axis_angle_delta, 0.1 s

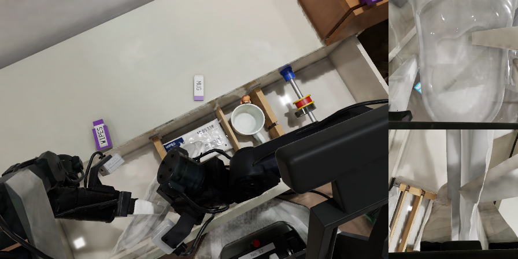R 248 188 112, 11 59 -80, 83 40 40, 22. L 246 228 110, -45 -67 -59, -14 -60 79, 98. Camera 251 119 762, 17 -7 -98, -40 -92 0

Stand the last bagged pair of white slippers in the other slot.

right position: 0.4 0.2 0.4; rotation: 0.72 -0.62 -0.30 1.0; gripper: 0.0
left rotation: -0.18 0.72 -0.67 0.1; gripper: 9.9
